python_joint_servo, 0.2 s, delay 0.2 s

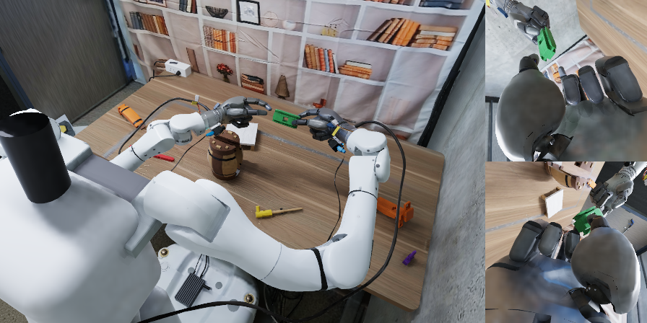R joints -43 -63 -5 -95 37 -8 51, 544 -228 310, -25 88 -40, -91 -7 42, 19, tips -58 -150 230, -58 -181 230, -28 -136 138, -7 -141 132, 7 -152 120. L joints 50 12 31 -122 -5 33 8, 535 -128 315, 8 -99 -8, 91 11 -40, 45, tips -69 140 222, -70 197 222, -32 148 126, -15 158 120, 5 162 111. Camera -231 -439 965, 60 31 -73, 46 -89 0
right.servo_j([-0.759, -1.093, -0.085, -1.651, 0.652, -0.133, 0.882])
right.gripper.move(0.019)
right.move_thumb(-0.058, -0.150, 0.230)
right.move_index(-0.058, -0.181, 0.230)
right.move_middle(-0.028, -0.136, 0.138)
right.move_ring(-0.007, -0.141, 0.132)
right.move_little(0.007, -0.152, 0.120)
left.servo_j([0.875, 0.210, 0.549, -2.136, -0.079, 0.574, 0.133])
left.gripper.move(0.045)
left.move_thumb(-0.069, 0.140, 0.222)
left.move_index(-0.070, 0.197, 0.222)
left.move_middle(-0.032, 0.148, 0.126)
left.move_ring(-0.015, 0.158, 0.120)
left.move_little(0.005, 0.162, 0.111)

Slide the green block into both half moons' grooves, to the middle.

right.gripper.move(0.000)
left.servo_j([0.850, 0.171, 0.591, -2.090, -0.056, 0.567, 0.161])
left.gripper.move(0.044)
left.move_thumb(-0.069, 0.139, 0.222)
